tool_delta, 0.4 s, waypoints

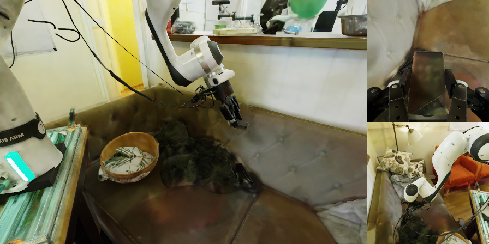R 208 352 624, 45 84 -30, -48 -5 -88, 52. Camera 687, -1 49 87, 100 3 0

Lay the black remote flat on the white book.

R523450329514495460460
